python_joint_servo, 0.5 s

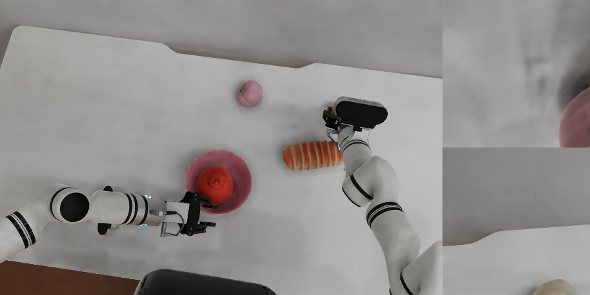R joints 45 109 -124 -32 9 20 59, 568 -236 44, 71 -1 -71, -1 -100 0, 57. L joints -18 -93 135 83 -89 -35 -94, 277 41 74, 16 -70 -69, 97 0 23, 31. Camera 105 -11 1062, 31 5 -95, 15 -99 0
right.servo_j([0.783, 1.910, -2.172, -0.567, 0.164, 0.348, 1.038])
right.gripper.move(0.057)
left.servo_j([-0.310, -1.626, 2.356, 1.448, -1.560, -0.613, -1.644])
left.gripper.move(0.031)

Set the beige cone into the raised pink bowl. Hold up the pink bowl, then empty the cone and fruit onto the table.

right.servo_j([0.936, 1.993, -2.222, -0.203, 0.413, 0.144, 0.885])
right.gripper.move(0.017)
left.servo_j([-0.314, -1.671, 2.347, 1.374, -1.600, -0.616, -1.566])
left.gripper.move(0.000)
